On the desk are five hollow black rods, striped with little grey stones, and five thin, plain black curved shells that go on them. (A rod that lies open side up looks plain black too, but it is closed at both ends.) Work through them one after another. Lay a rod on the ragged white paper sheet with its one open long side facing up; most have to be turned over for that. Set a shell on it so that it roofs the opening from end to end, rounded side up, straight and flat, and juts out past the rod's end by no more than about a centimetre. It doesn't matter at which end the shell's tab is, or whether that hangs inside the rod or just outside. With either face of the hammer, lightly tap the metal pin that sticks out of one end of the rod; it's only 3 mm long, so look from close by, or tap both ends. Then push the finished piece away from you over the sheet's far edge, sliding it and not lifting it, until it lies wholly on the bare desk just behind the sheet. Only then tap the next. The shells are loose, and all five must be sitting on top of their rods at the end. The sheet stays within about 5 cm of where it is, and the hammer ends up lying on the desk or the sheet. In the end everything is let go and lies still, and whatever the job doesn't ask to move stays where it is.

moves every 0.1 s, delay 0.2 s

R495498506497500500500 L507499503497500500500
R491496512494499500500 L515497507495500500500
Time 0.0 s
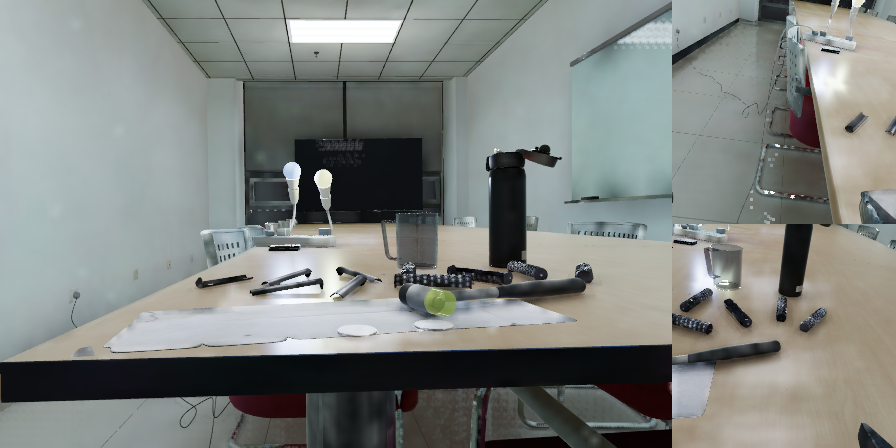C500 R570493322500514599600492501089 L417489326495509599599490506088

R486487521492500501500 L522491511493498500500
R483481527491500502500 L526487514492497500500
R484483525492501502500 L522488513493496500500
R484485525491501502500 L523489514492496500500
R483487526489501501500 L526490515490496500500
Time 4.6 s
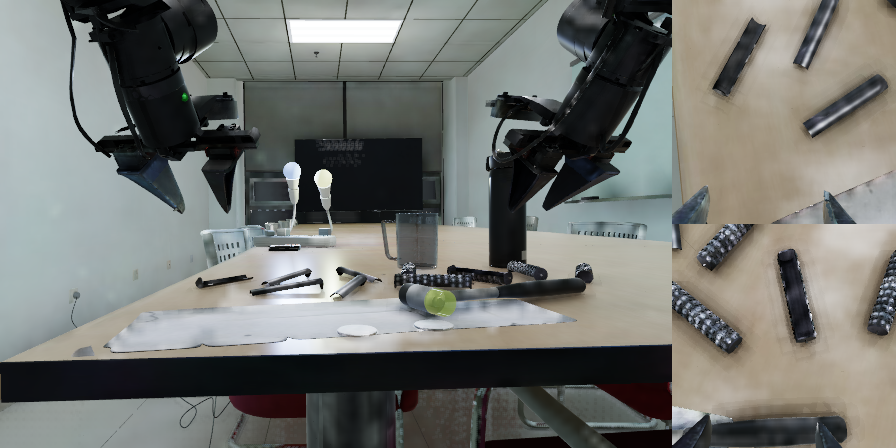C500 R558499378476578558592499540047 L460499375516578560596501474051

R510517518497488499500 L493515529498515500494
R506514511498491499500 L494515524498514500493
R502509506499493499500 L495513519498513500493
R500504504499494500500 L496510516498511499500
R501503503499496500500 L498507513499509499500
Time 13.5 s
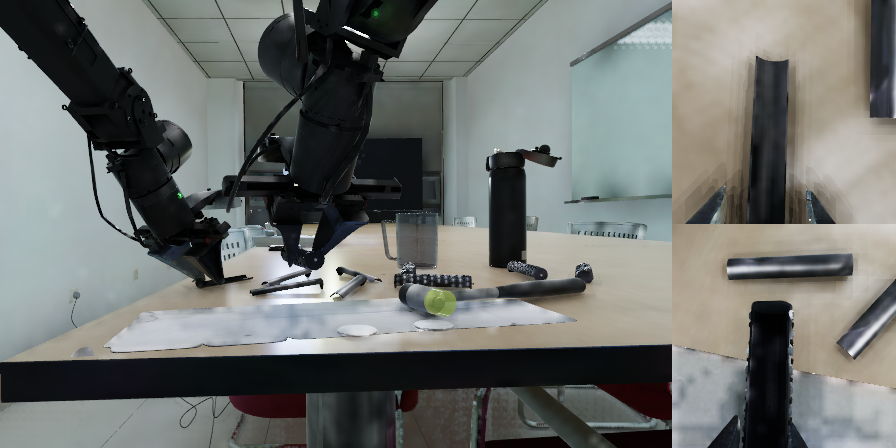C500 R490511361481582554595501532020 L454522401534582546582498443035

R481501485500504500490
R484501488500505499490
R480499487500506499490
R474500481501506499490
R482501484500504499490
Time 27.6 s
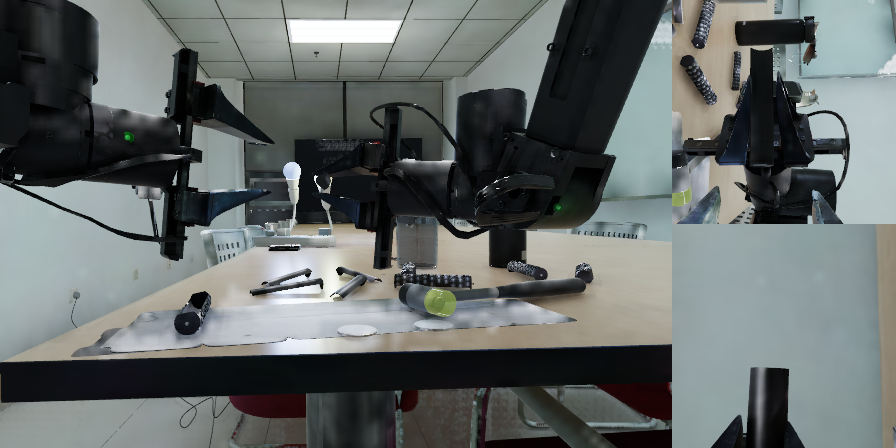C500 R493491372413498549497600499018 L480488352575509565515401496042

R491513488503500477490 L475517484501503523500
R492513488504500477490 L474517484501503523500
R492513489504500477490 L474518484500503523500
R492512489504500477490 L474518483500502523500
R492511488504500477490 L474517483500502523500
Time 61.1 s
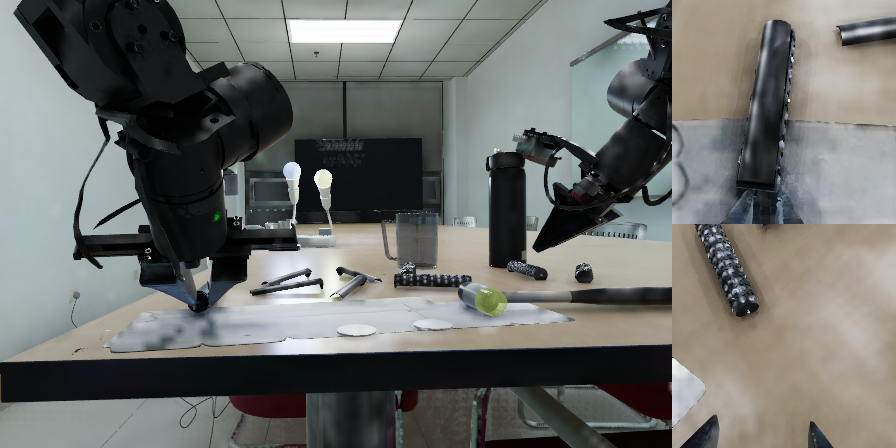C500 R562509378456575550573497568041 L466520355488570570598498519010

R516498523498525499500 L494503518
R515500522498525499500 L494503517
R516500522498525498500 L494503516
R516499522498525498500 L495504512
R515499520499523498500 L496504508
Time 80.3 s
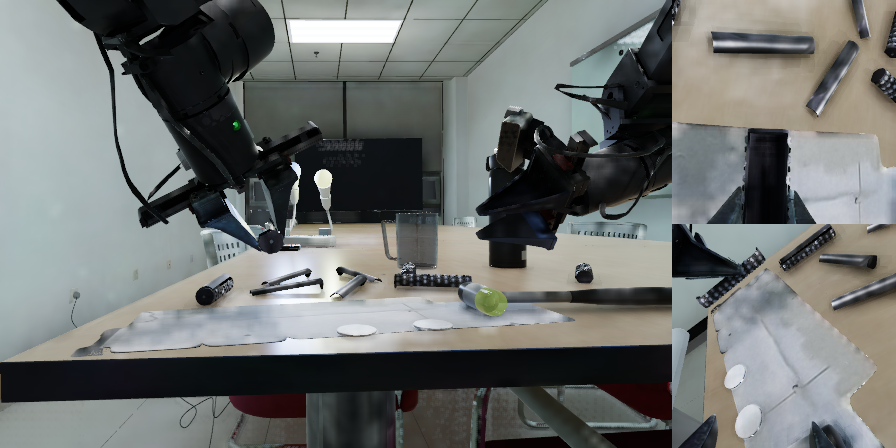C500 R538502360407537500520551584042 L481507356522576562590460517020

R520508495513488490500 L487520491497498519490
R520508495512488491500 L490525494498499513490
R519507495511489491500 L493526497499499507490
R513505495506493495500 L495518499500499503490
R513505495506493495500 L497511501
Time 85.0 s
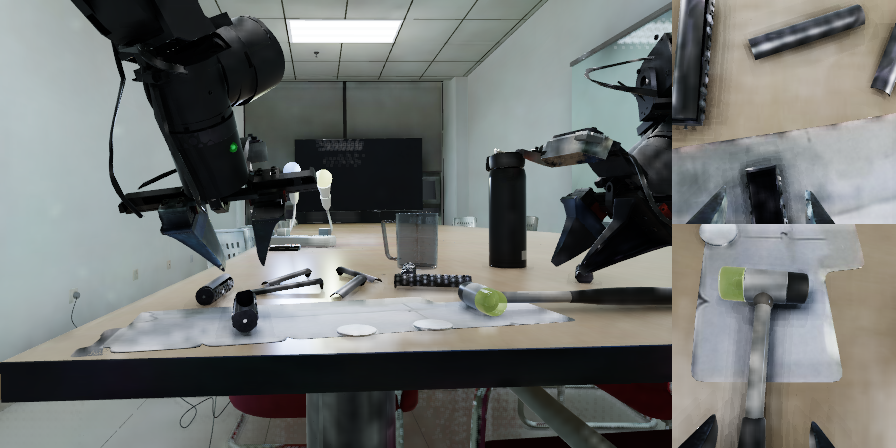C500 R559512360429570495490497599042 L475511359514581557599488492035

R498496494496501502500 L504499516502525502500
R498497494496501502500 L505497516502525501500
R498497494496501502500 L504497516502524501500
R498497494496501502500 L504498515502525501500
R498497494496501502500 L503500513502525502500
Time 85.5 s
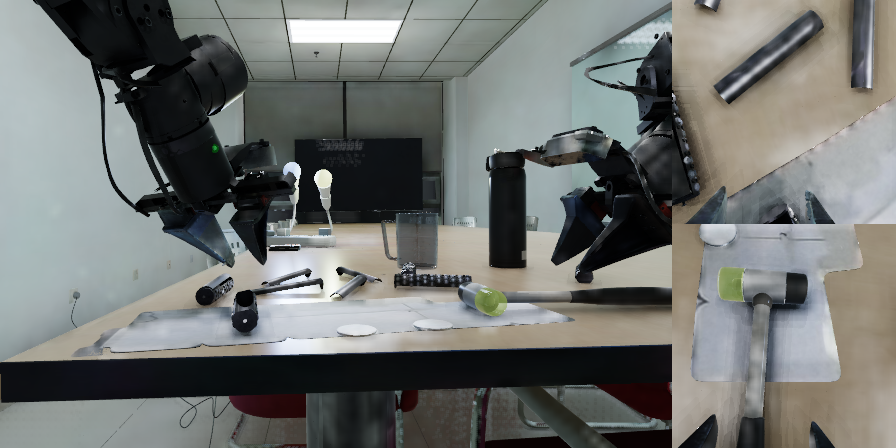C500 R559512360429570495490497599042 L474512366529581551592491461035

R498497494496501502500 L503500513502525501500
R499497496497501501500 L503499513501525501500
R499497498 L503499512501525501500
R499498499 L503499511501524501500
L503500509501523501500
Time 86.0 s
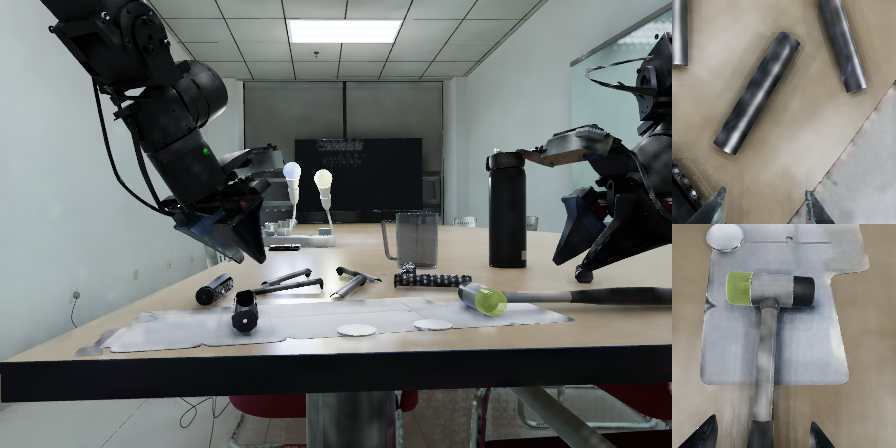C500 R559512358429570493490500600042 L473512375544581539571495430035

R499498500 L503499505501517500500
R499498500 L503499503501514499500
R499498500 L504498504501513499500
R499498500 L504498505500514499500
R499498500 L504498503500513499500
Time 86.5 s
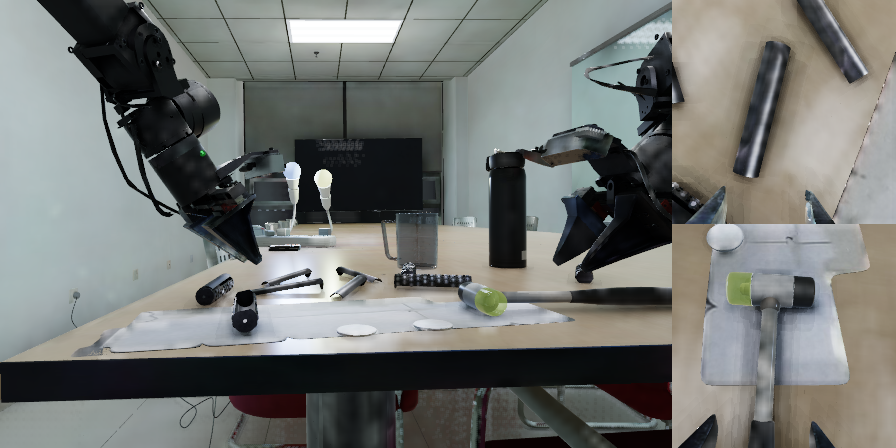C500 R559512358429570493490500600042 L473512380549582529552498415035

L503498502500511499500
L504498503500511499500
L504498501500508498500
L504498498499505497500
L504497498499503497500
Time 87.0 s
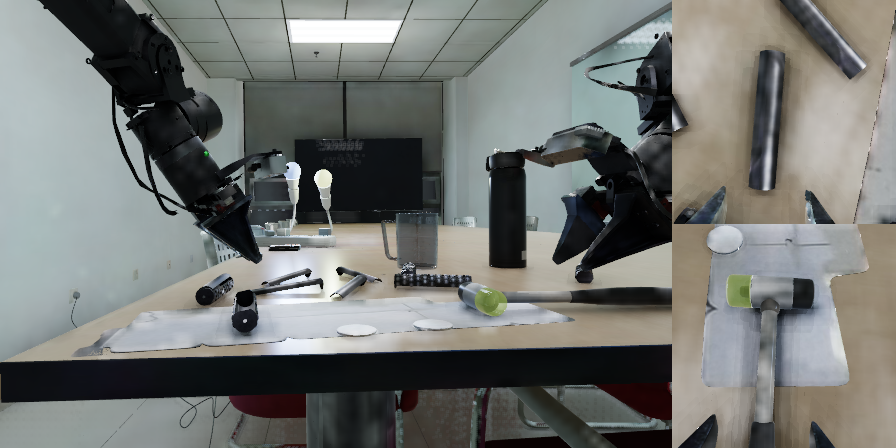C500 R559512358428569493491501600042 L473513383551583521539499408035

L505497498500502497500
L505497498500502497500
L504497499500501497500
L504496499500501497500
L505496499500502497500
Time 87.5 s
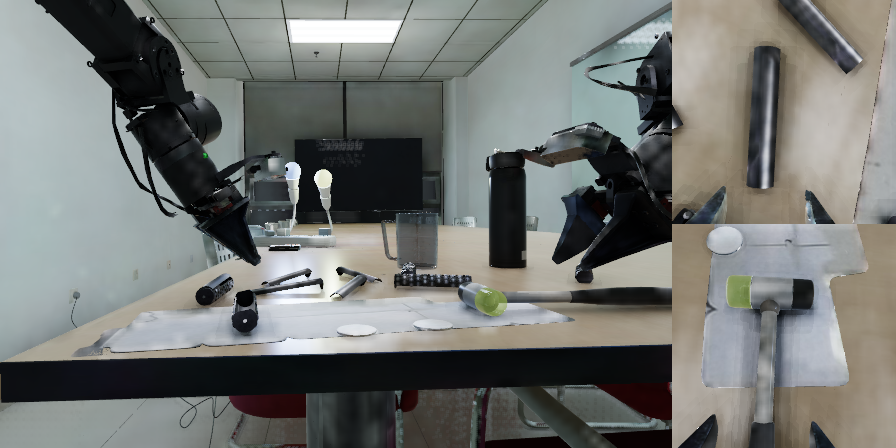C500 R559512358428569493491501600042 L473513382552583520538499408035

L505496499500502497500
L505496499500501497500
L504496499500501497500
L504497499500501497500
L504497499500502497500
L510499502500502497500
L514501505500502497500
L520505509500501497500
L524507509500501497500
L522507509
L513503506
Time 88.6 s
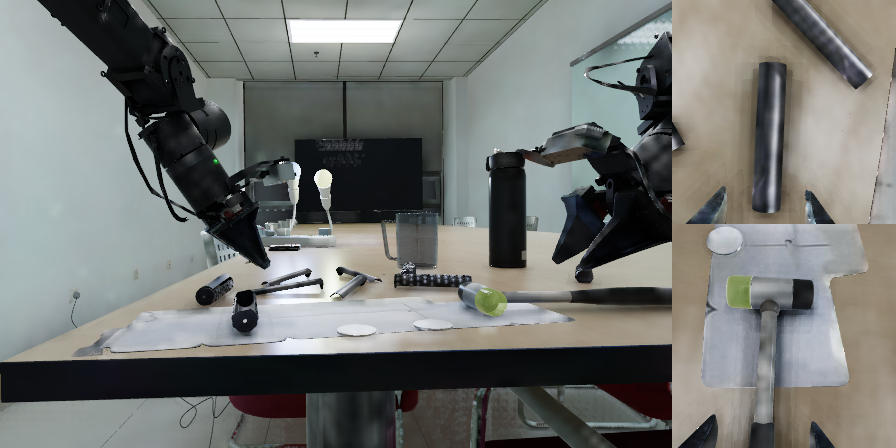C500 R559512358428569493491501600042 L477516385552583520538499407035

L509503505
L509504505
L509506504
L509505503
L508503503
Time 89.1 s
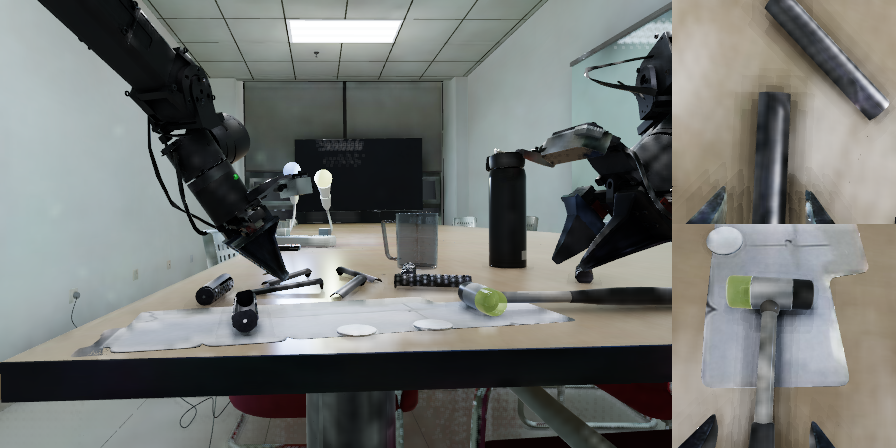C500 R559512358428569493491501600042 L481519387552583520538498408035

L507503502
L506504501
L505505501
L504503500
L504501499
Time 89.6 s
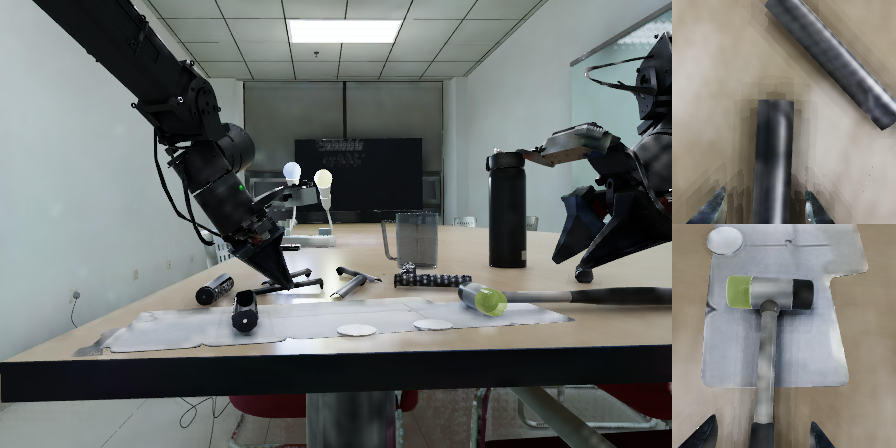C500 R559512358428569493491500600042 L482522388552583521538499408035

L504499499
L504499499
L504499498
L504499498
L504499498
L504499498
L504499498
L503499498
L503499499
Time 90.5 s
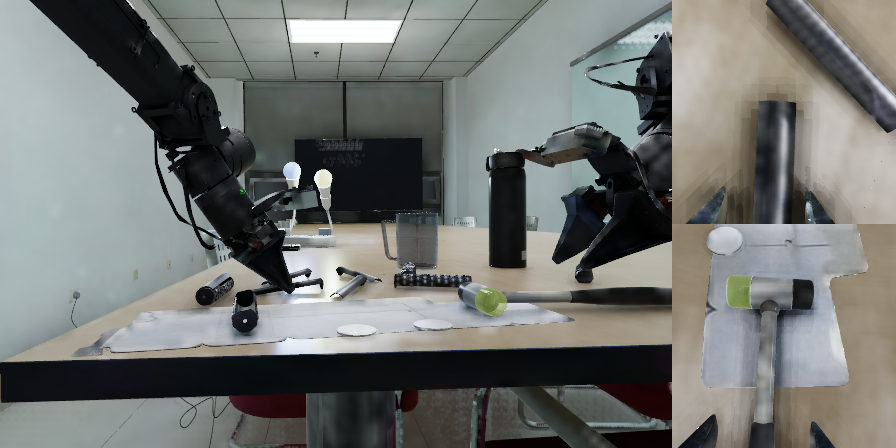C500 R559512358428569493491500600042 L482523389553582521538499408035

L502500499
hold
hold
hold
L501499499500501499465
L500499500500501499465
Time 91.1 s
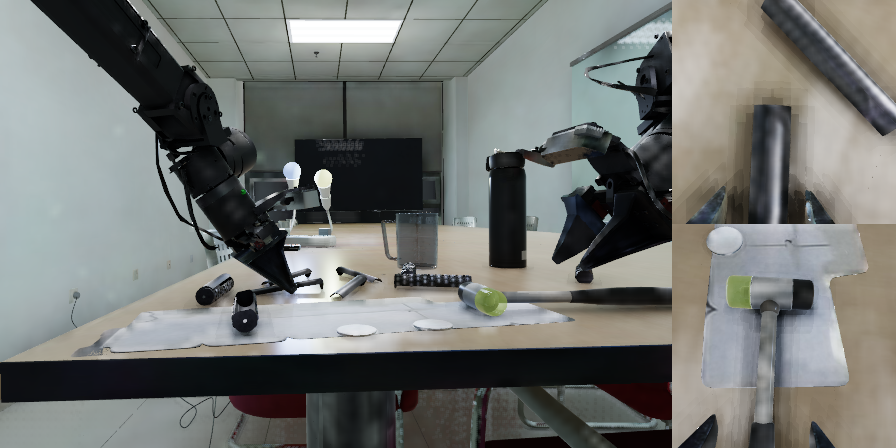C500 R559511358428569493491500600042 L483523388553582521538499407035

L500499500500500500478
L499500500500500500484
L499500501500500500484
L500500501500500500484
R501511498 L499491501
R501521497500501500500 L499482500
R501526499 L499474497500496500490
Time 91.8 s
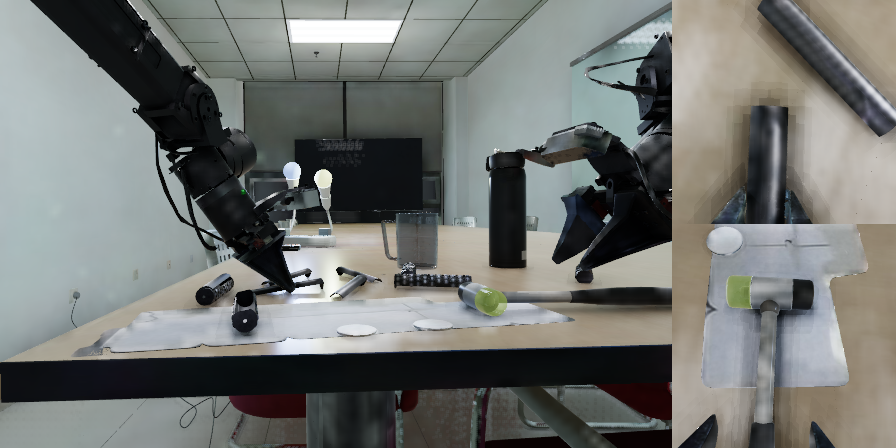C500 R558512358428569493491501600042 L483522388554582520537498407017

R502525502 L499468494500493500490
R502517502 L501474490500487501490
R501510500 L501487486499482501490
R501504500 L501495485499479501490
R501504500 L501494487501478501490
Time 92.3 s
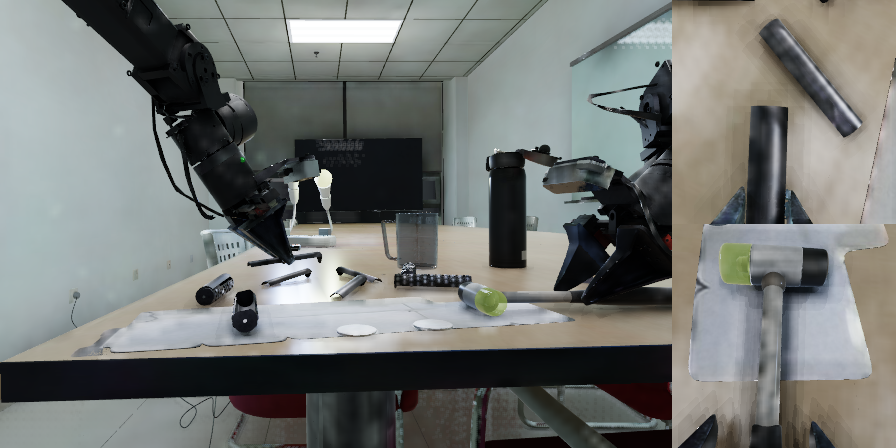C500 R558520357428569494491500600042 L483514384551583524547497412017

R501504500 L501492488502477501490
R501503500 L501492488501477500490
R501503500 L500493488501477500490
R501503500 L500493488501476500490
R501504500 L500494487501476501490
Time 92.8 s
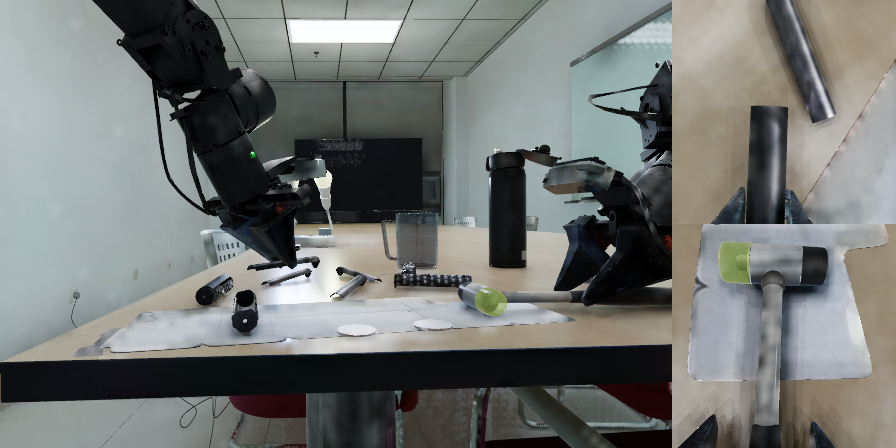C500 R558520357428569494491500600042 L484514375538585536573497431017

R501503500 L500494487501477501490
R501503500 L499494487501477501490
R501503500 L498495486500476500490
R501503500 L497495484500476501490
R500503500 L497496483500476501490
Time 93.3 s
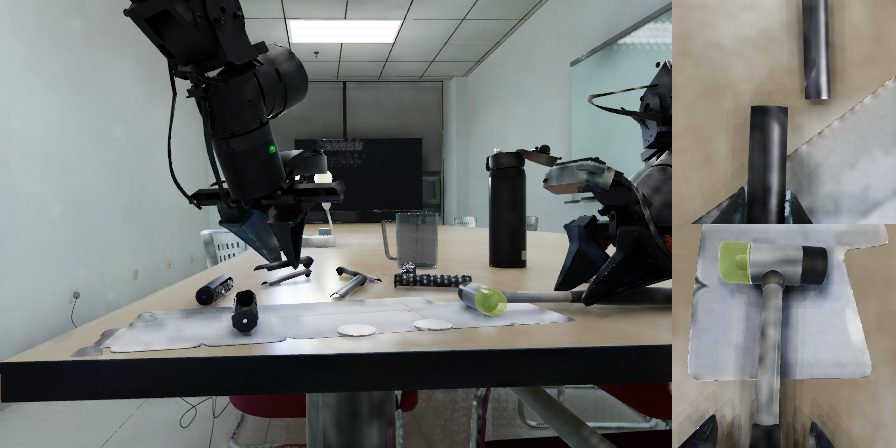C500 R559520357428569494491500600042 L485513365520586546593499462017

R500503500 L497496483500476502490
R500503500 L496496483500476502490
R500503500 L496496484500477502490
R500503500 L496496486500479502490
R500503500 L495497491500484502490
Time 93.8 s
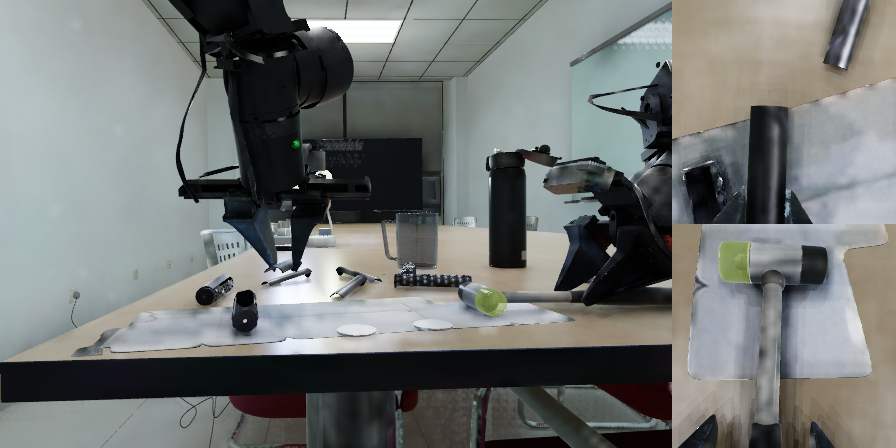C500 R559520358428569494491500600042 L485512357503588548600501492017

R500502500 L495499493501486502490
L495499494501488502490
L497498494501489502490
L497498495501489502490
L496498497501492502490
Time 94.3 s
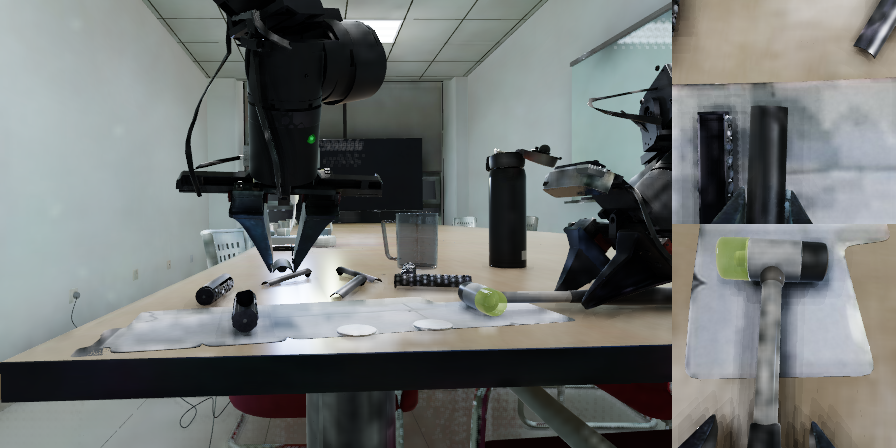C500 R559521358428569494492500600042 L486512351492588546599502514017

L496498496501492503490
L496497496501491503490
L496498497501494502490
L495498500502497502490
L496498503502498502490
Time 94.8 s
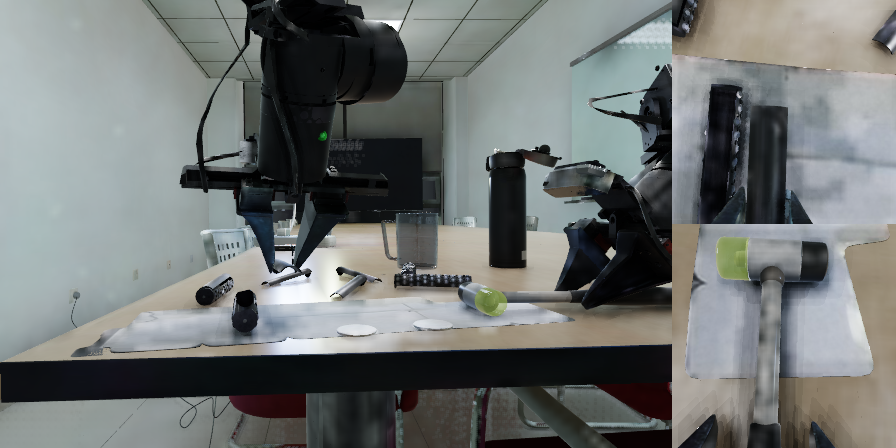C500 R559521358428569494492500600042 L486511348486589544596503526017

L496497503502499502490
L496497503502499502490
L496497503502499502490
L496497503502499502490
L496497503502499502490
L496497503502499502490
L497498502
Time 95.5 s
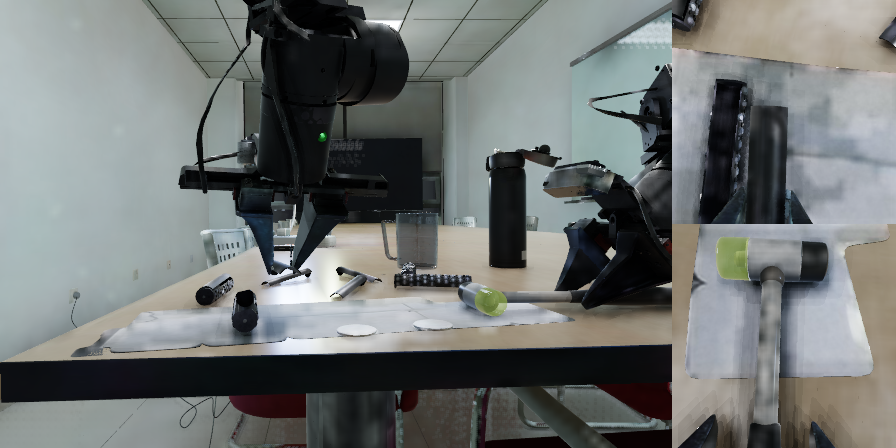C500 R559521358428569494492500600042 L486512348485588544596503527017

L498498502
hold
hold
R500485500 L496500501500501500490
R500474499 L493501501500502500490
R500468499 L492501501501503500490
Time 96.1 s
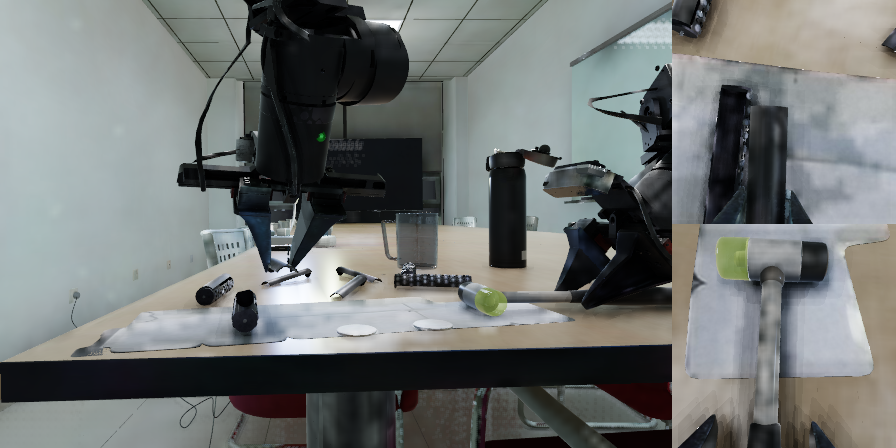C500 R559520358428569494492500600042 L485511348484588545596504527017

R500476499 L496500501
R500488498 L494502501501504498490
R500495498 L490504501500504498490
R500496499 L490504501500504498490
R500496499 L494503501500504498490
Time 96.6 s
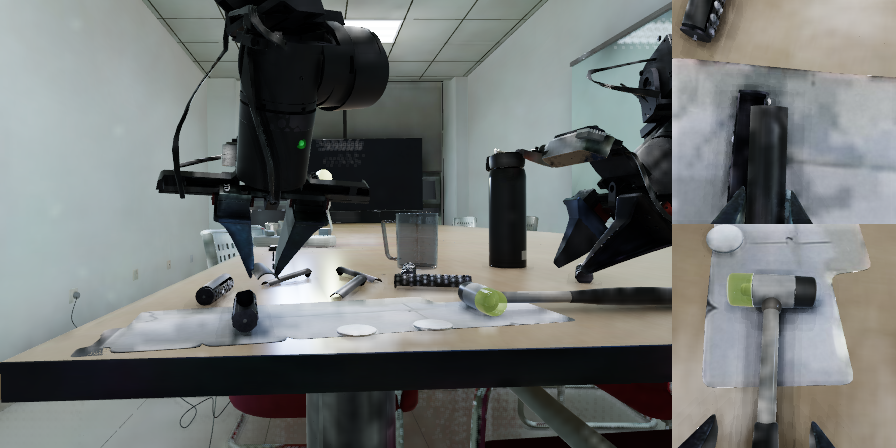C500 R559512358428569493492501600042 L480513348485588546597504524017

R501496499 L498504501500503498490
R501496499 L501506501500503498490
R500496499 L500507500
R500496499 L500506500
R500496500 L501505500
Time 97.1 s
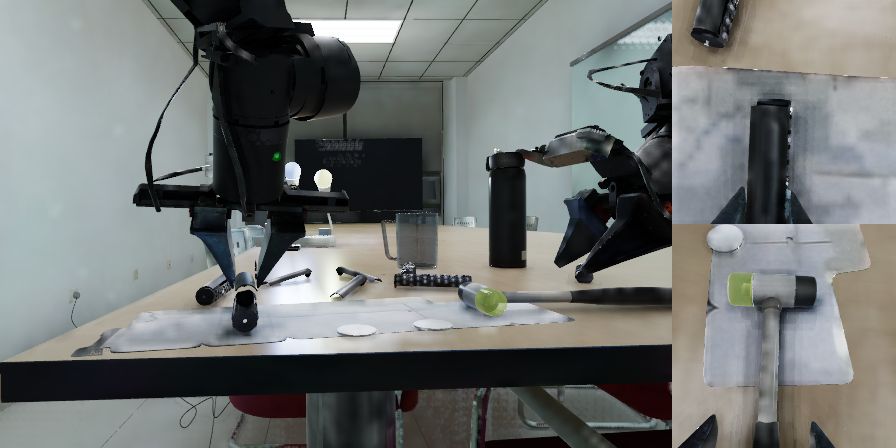C500 R559512358428569493492501600042 L477515348487588546598504521017

R500496500 L502505501
R500496499 L503503500
R500496499 L503502500
R500496499 L502502500
R500496499 L502502500
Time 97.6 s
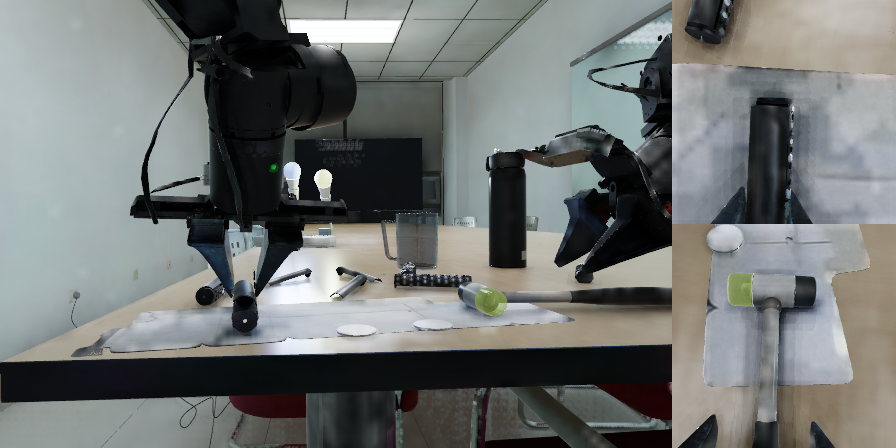C500 R559512358428569494492501600042 L477517349487587547598503521017

R500496499 L502502499
R500496499 L502502499
R500497500 L502502499
L502502500
L502502500
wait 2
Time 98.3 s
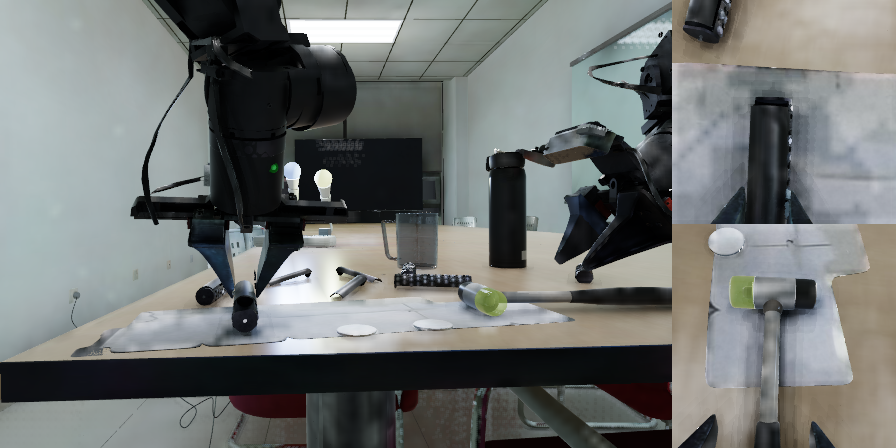C500 R559511358428569494492501600042 L477517349488587547598502521017

hold
hold
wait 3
L500500500500500500515
L500500500500500500515
L500500500500500500512
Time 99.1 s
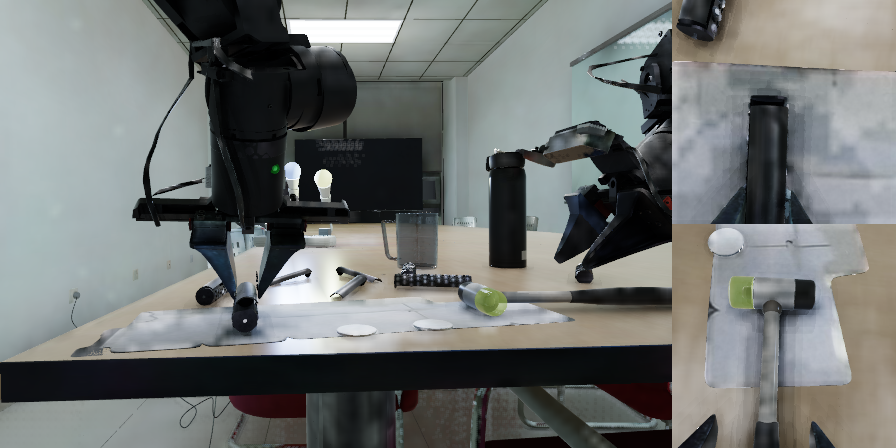C500 R559511358428569494492501600042 L477517349489588547598502520018

hold
hold
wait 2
R500511500 L499492499
R500522500 L499485499501501500500
R500527501 L499476494503504500500
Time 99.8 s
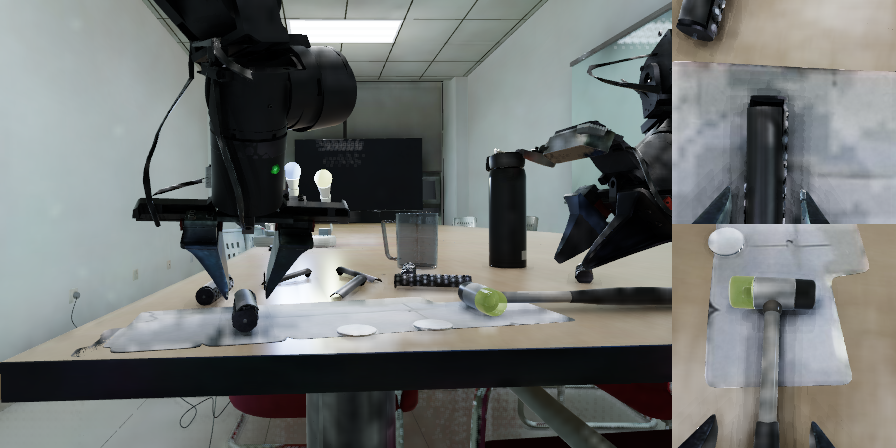C500 R559512358428569494492501600042 L477517348489588546598502520031

R501528501 L499470490505507499500
R501518501 L496476482508512500506
R501509501 L496484478511515500506
R500504501 L497487479512517500505
R500504501 L499486484512515499500
